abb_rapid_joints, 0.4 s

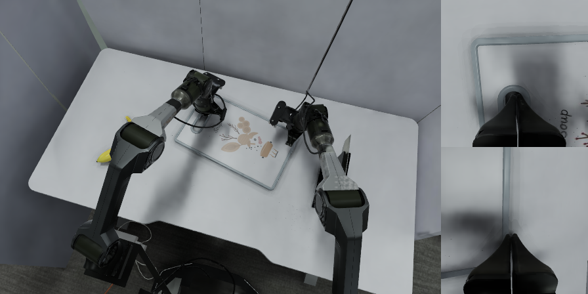R joints 21 146 -124 -1 54 -62, 535 -104 19, 29 11 -95, 95 -14 27, 0. L joints -13 140 -116 0 60 1, 509 186 16, 14 -3 -99, -24 -97 -1, 0. Camera 23 -11 945, 37 11 -92, 29 -96 0
T_ROB_R: MoveAbsJ [21.0,146.3,-123.6,-1.2,54.2,-62.2], vmax, fine, tool0;
T_ROB_R: g_MoveTo 0.0;
T_ROB_L: MoveAbsJ [-12.9,140.2,-115.7,0.3,60.1,0.6], vmax, fine, tool0;
T_ROB_L: g_MoveTo 0.0;

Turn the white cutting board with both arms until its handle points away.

T_ROB_R: MoveAbsJ [21.6,133.6,-98.6,-0.8,57.5,-53.3], vmax, fine, tool0;
T_ROB_L: MoveAbsJ [-17.4,144.1,-123.3,1.0,58.3,20.2], vmax, fine, tool0;
